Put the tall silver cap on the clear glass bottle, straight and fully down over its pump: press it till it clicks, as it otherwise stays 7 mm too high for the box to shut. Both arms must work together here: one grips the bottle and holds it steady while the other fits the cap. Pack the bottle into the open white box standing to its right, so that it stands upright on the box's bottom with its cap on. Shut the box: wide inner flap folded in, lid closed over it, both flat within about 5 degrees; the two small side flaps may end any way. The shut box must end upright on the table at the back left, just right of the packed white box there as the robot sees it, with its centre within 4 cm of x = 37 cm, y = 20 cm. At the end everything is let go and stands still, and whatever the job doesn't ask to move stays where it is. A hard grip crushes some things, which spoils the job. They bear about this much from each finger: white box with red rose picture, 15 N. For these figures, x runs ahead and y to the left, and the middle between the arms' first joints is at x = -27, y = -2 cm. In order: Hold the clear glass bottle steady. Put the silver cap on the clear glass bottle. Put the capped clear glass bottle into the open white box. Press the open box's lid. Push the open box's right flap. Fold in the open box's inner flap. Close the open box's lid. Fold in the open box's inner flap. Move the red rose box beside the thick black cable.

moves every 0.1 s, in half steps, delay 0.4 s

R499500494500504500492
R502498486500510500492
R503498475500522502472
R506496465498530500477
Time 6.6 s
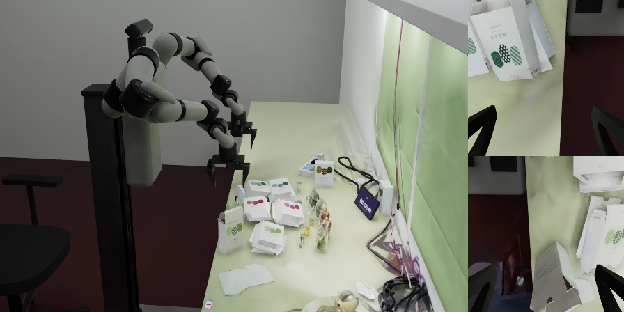C520 R496675646503600501600497491089e437589595 L505673733502600500401502510090e458587794

R506498459498534500460e498484502
R501500456500536502473e498482502
R511494449498536500463
R511496453498536500479
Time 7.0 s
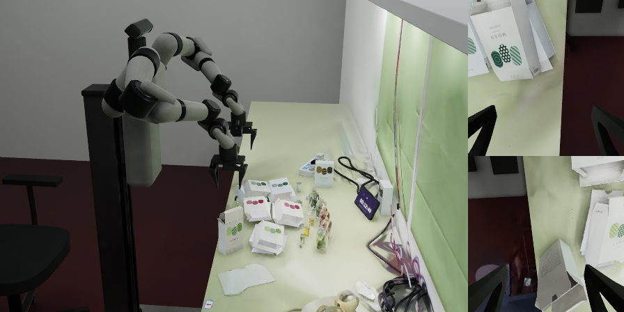C520 R496674644502600501598498482063e436589595 L505673733502600500401502510090e458587794

R503506451498536502486
R499510456498534502500
R501512456498532500500
R501512458498530500500e498492500
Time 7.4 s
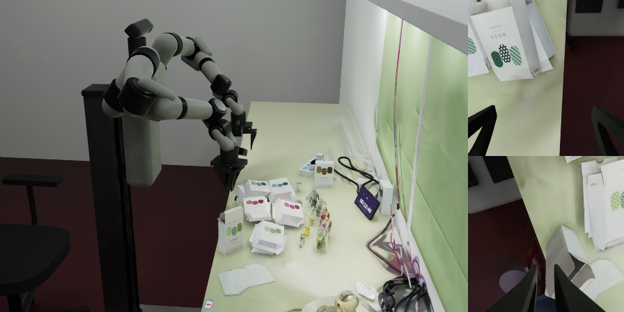C520 R496674636501600501590500456001e436587595 L505673733502600500401502510090e458587794

R499510468498520502500e500486504
R506502477498514498500
R512498483500514496500
R506504481500516498500
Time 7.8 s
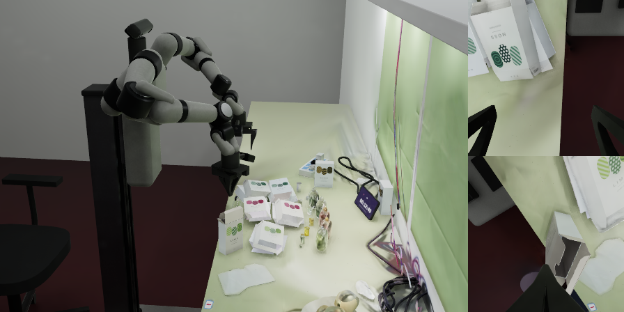C520 R496676629500600501579501439000e435589594 L505673733502600500401502510090e458587794

R504506477498514500500
R502504486500508500500
R504500483498508500500
R504500483498510498500
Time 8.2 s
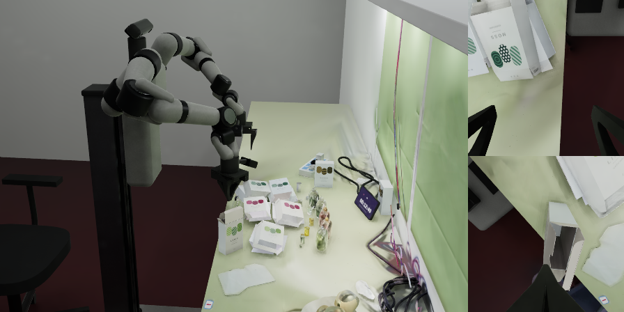C520 R496677625500600501572501431000e435588594 L505673733502600500401502510090e458587794

R504502481498512498500
R502504482500512500500e500490504
R504500485500508500500e502488504
R507496491
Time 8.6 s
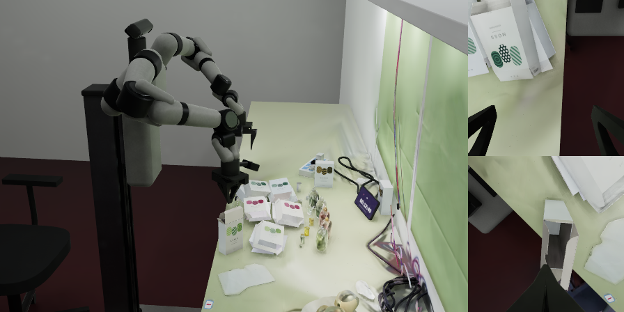C520 R496678623500600501568501427000e435588594 L505673733502600500401502510090e458587794

R508494499
R504496502
R504496502
R504496500
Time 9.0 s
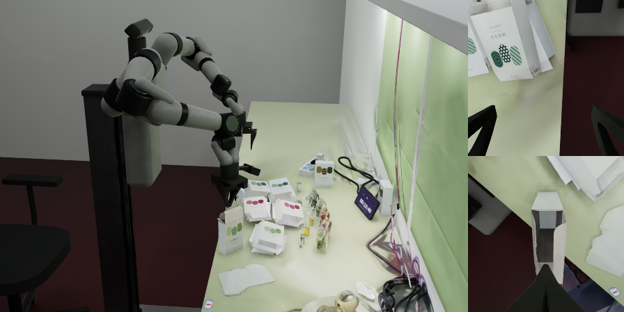C520 R496679619499600500563501422000e435587594 L505673733502600500401502510090e458587794

R504498500
hold
hold
R502506502 L506502499498494498500
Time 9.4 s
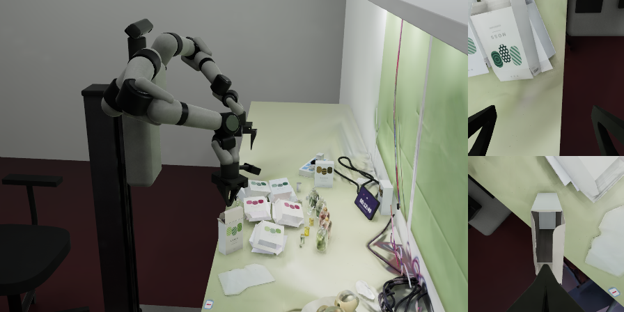C520 R496679620499600500563501422000e435587594 L505673733502600500401502510090e458587794

R503514506 L514504500496490498500
R503518508 L526510501494480497495
R500522504 L535516504491470495495
R505518493 L538520502489466495493e515520494
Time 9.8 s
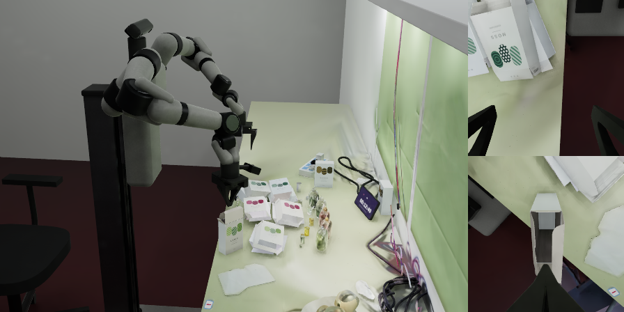C520 R496679620500600500563500423000e435588594 L506673732503600499401503510090e458588794

R507514489 L536522502487466495500e515522494
R507514487 L544516501489464493494
R503518492 L548516501487464491500
R500524498 L534526500487464495493
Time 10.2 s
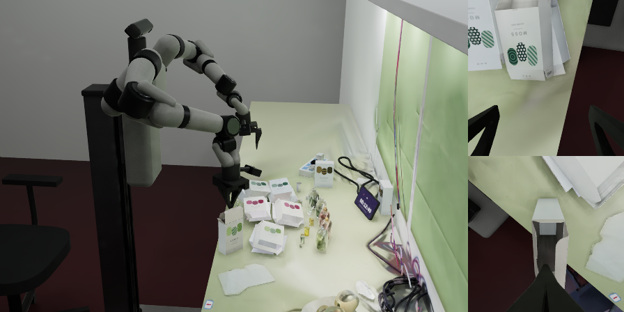C520 R497681621500600501563501423000e436589594 L512674732507600494400506494083e460591794

R496528500 L535528504488464497495
R496532502498498500514 L538524502487466495493e511540493
R494532501498500500506 L538524502487464495500e509538491
R494530501498500500508 L542520497487464493493
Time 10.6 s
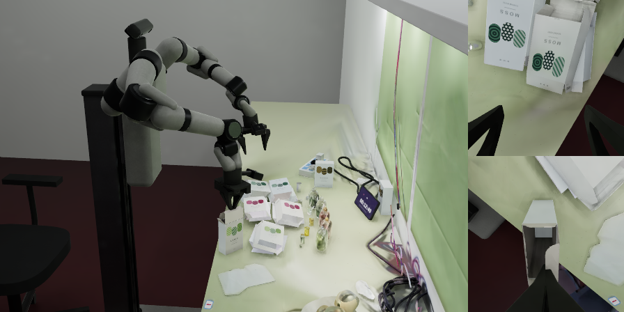C520 R498684620500600501563501422000e437591594 L521676732515598487406511469075e462598794

R494528499 L546518495485466494495
R494518499500500502514 L540522494485466496493
R494510499500500502513 L542522495485464494500
R496506496498500500507 L542520493485466492493
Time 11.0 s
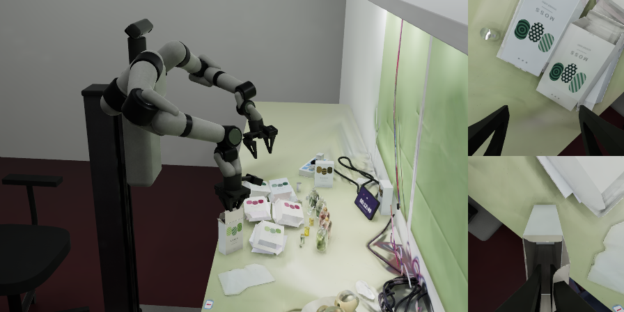C520 R498689621501600501563500423007e438594594 L530680734523596484418511444065e464607793

R496506496 L540522498485466494495
R494490497 L542522497485464494493
R494476497 L544520495485464494500e466688405
R498454502 L518540484484468500495e467656397
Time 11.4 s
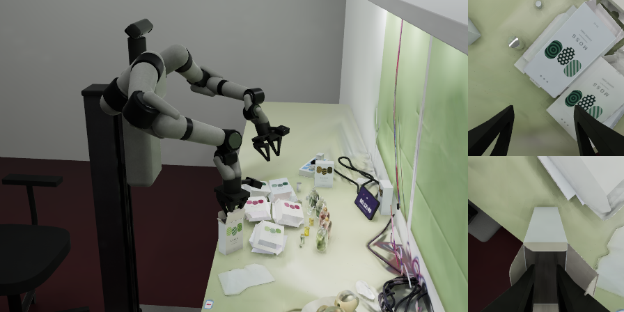C520 R498691621501600501563500422019e438596594 L539683734533593483435509425055e465619789

R496442502 L504550465480474504500
R497442510 L522530484488478503500
R498446514 L534522500499478506500
R497464526508494495507 L538538494502478516500e539516413
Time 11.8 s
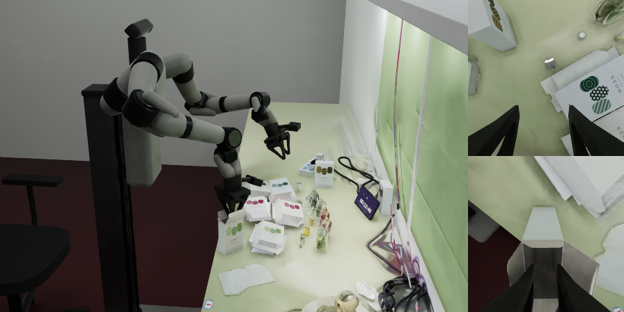C520 R498688621502600500563499423020e438594594 L551685737544588486458507410046e462641779

R495482533515490486507e472466499 L547544487502474518500
R494494517511494491500 L530524483499486510500
R487502528513492491509 L523512485501490506500
R490506555520486482509 L524518497503488508500e527490451
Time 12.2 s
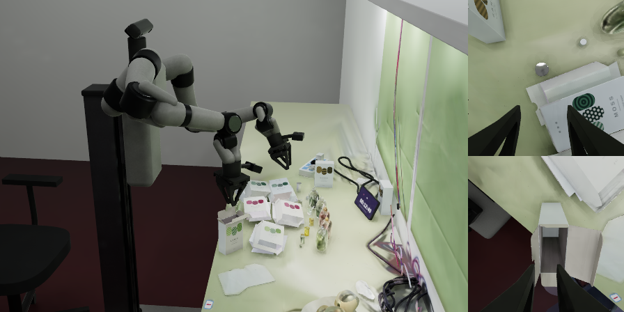C520 R498678624501600502564501423021e436589594 L554693735542590488473500404044e462653764

R482510542515490488506 L517514492501492506500
R480516536515490490510 L505502487
R489514549520486482509 L500498496
R480512542515490490505
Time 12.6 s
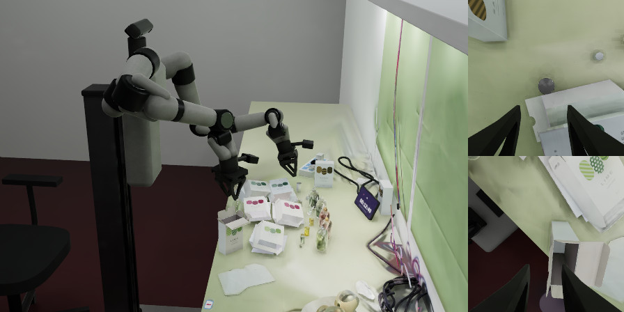C520 R498676632511598514569502428030e432584594 L560700734535593495485500401044e469652752

R478514541515490490510 Le498506482
R488512554520486480509 Le498508478
R480514542515490490505 L499498494
R482514540515490490510e498498504 L497502494
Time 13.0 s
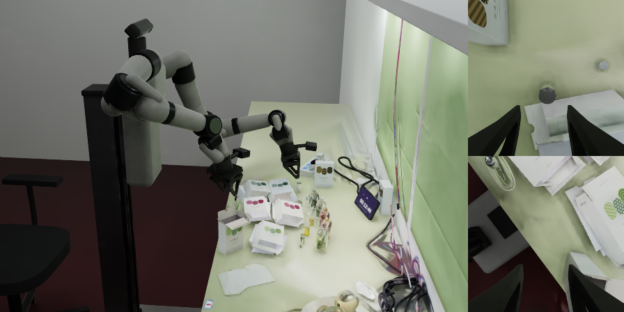C520 R496678643520594529576504435041e427584593 L562701733535594496487501401044e471652748

R490512553520486480510e500504504 L496504500
R494508537513490487506
R503512530514490484509
R498526534520488482508
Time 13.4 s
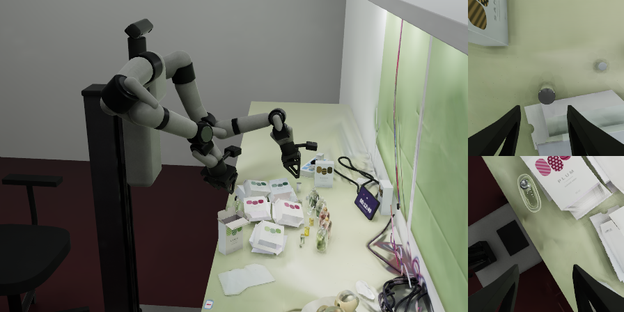C520 R493680654527586544581504442052e425585593 L562701733534594496487500401044e471652746

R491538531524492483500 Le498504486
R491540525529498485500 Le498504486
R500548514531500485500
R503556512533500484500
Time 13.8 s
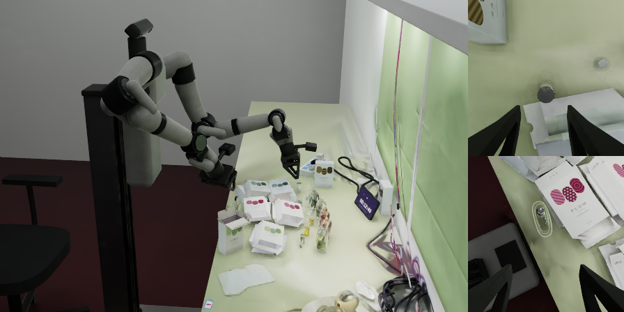C520 R493682662534575557586500450064e426588593 L562701733534594496487500401044e471653745

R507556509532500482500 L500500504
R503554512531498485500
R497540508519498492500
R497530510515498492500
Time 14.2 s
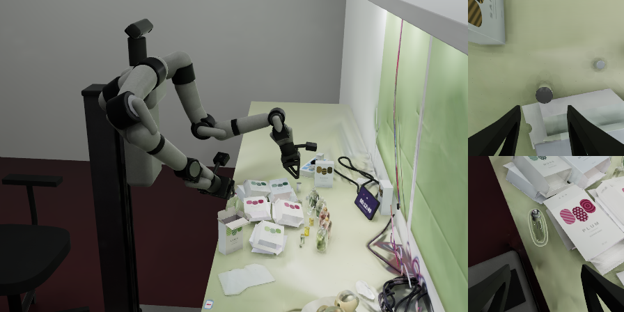C520 R493689666540558571587500450064e428598593 L562701732534594495487500401044e471653744

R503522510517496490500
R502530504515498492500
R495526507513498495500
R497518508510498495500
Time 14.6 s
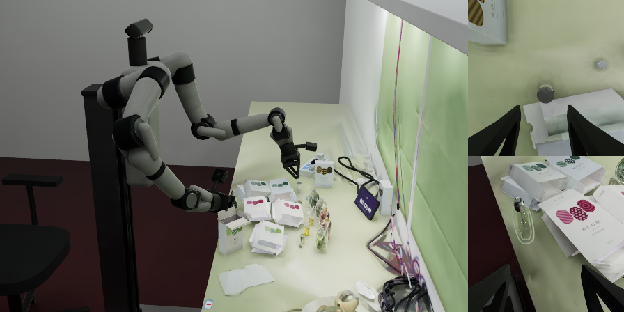C520 R495698667546538580586500450064e430614595 L562701733534594496487500401044e471653744

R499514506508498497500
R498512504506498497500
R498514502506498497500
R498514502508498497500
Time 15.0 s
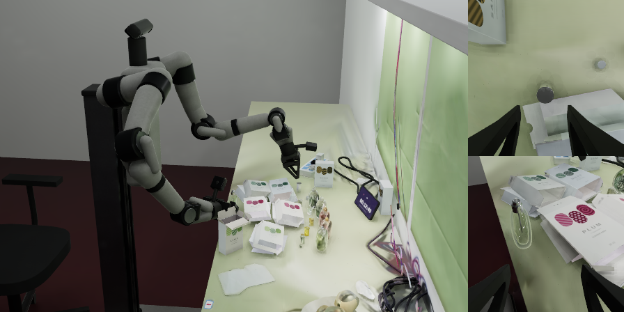C520 R496702667548529583586500450064e431622597 L562701733534594496487500401044e471653744

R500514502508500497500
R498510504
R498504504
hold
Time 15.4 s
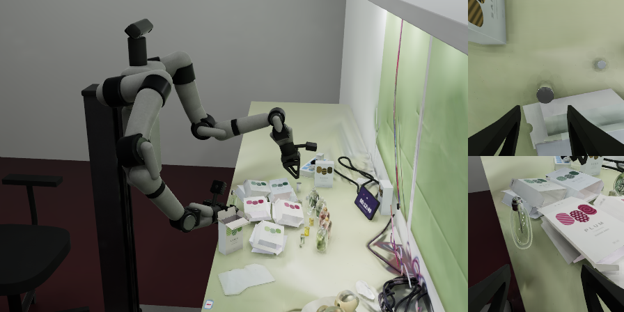C520 R496704667548523585587500451064e431626598 L562701733534594496487500401044e471653743

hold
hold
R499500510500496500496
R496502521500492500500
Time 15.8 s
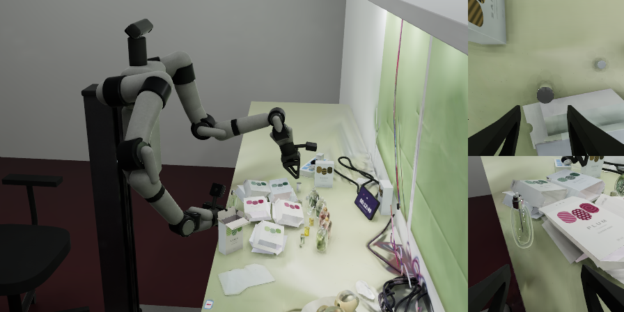C520 R496706668548521585587501451064e431629599 L562701733534594496487500401044e471653743

R495502531500488498495
R493502531498488500500
R495504527498490500500
R494502519498490500500
R492502521500490500500
R494504515498492500500
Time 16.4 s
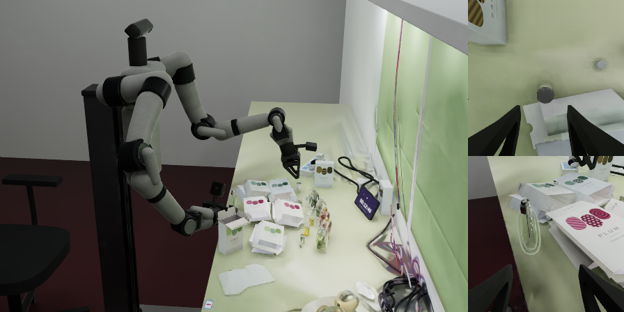C520 R496705672544520587589501454059e431631600 L562701733534594496487500401044e471653743

R492504515498494500500
R491504513498494500500
R492504515498494500500
R490504517498494500500
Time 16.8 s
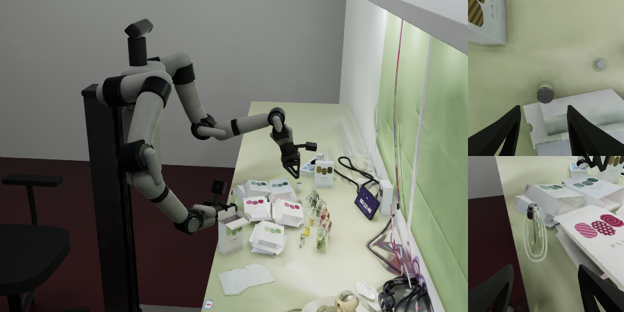C520 R495705676540519590591501459058e432631601 L562701733534594496487500401044e471653743

R489504513498494500500
R491506507
R492504505
R492504505
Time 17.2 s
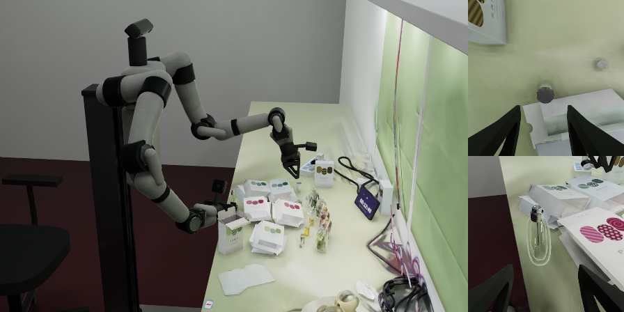C520 R495705677538520590592500461058e433632601 L562701733534594496487500401044e471653743

R492504503
R492504503
R494502503
R496502502
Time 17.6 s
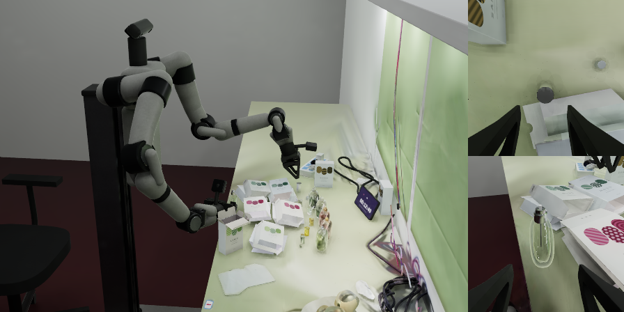C520 R495705678538520591592500462058e433632602 L562701733534594496487500401044e471653743

hold
hold
hold
R503504512 L500510500
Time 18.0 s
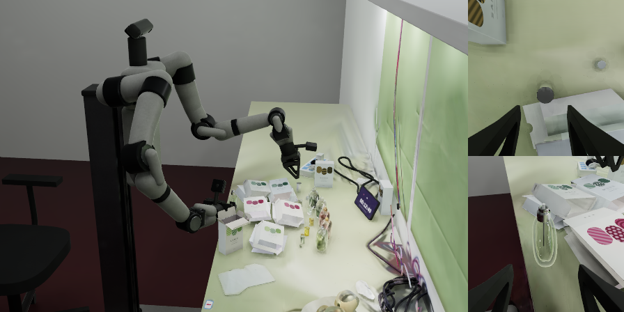C520 R494706678537520591593500463058e433632602 L562701733534594496487500401044e471653743

R507506525 L502520500
R514506539502500500494 L502528498
R517508542502502500494 L504534498
R518510538 L506530497
R518510532 L506522495
R514508519 L506510495
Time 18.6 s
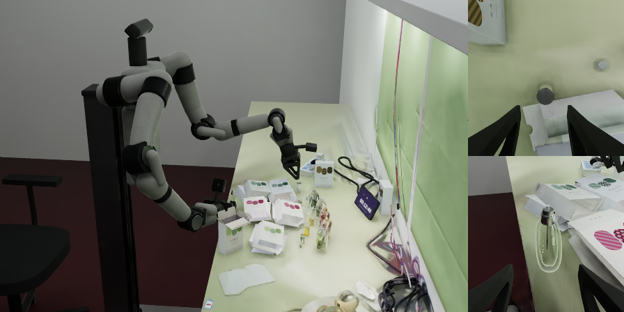C520 R495707683534520592594500465056e434634603 L562703733534594496487500401044e471653743

R513504513 L507508493
R515506510 L508510495
R515506510 L508510495
R513504509 L510504495
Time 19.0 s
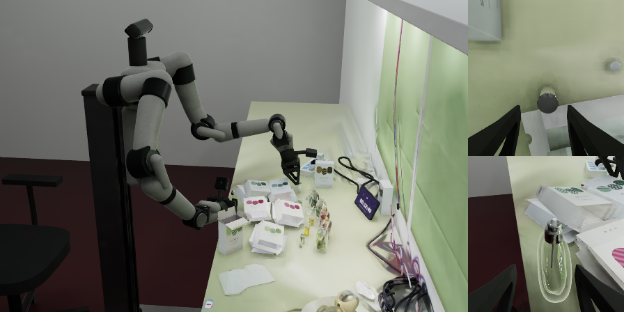C520 R497708691534520592594501465053e436638606 L562708733533594496488500401044e471653743

R512502503 L508502495
R510502497 L508504495
R510502495 L508508495
R509502493 L510510495
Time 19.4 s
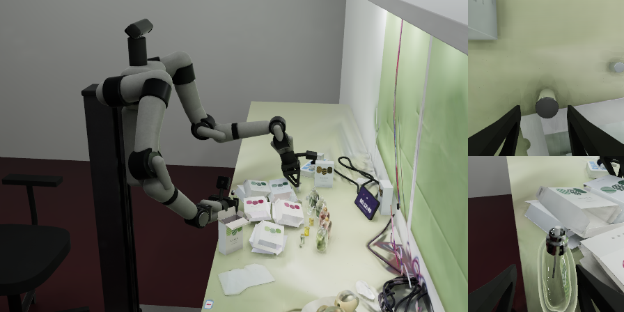C520 R498709693534520592594501465053e437640608 L562710733533594496488500401044e471653743

R509502493 L510508495
R509502493500504500494 L508502495500500498494
R506500495500502500494 L508498495500500498494
R504500500500502500489 L506498497500502498489
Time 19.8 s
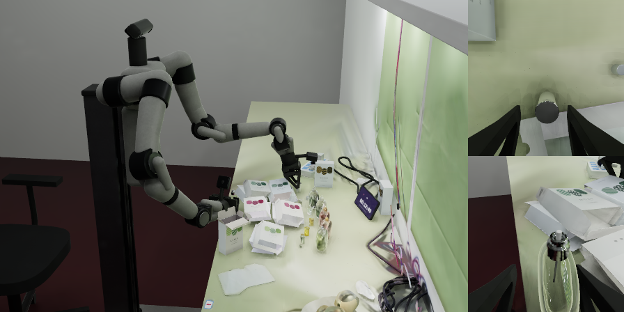C520 R498709694534520592594501465053e437640608 L563712733533594496488500401044e471653743

R504500500500502500489 L506498499502502498489
R502500500500500500489 L506498499500500498489
R500498500500500500489 L504500502500500498489
R500500500500500500489 L502500502500500500489
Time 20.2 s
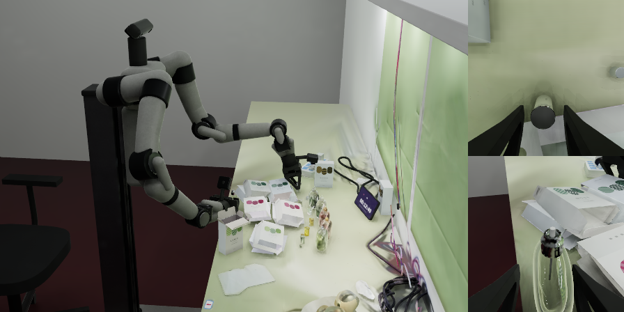C520 R499709694535520591593500464045e437640608 L563712732533594495488499401035e472653742

R500500500500500500489 L500500500500500500490
R500500500500500500494 L500500502500500500494
R500500500500500500494 L498500500500500500494
R498500500500500500494 L500500500500500500494
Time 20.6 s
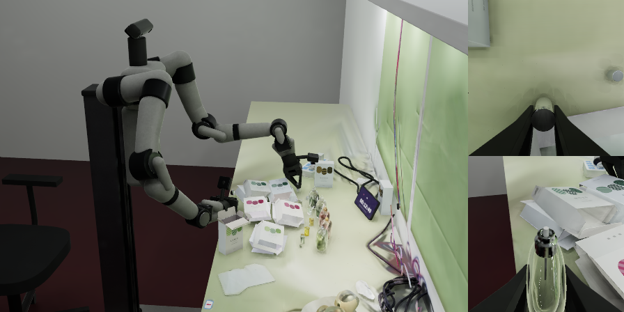C520 R499709693536520591593500464029e437640608 L564712732534594495488499401019e472652742

R500500500500500500505 L498502502500500500504
hold
hold
hold
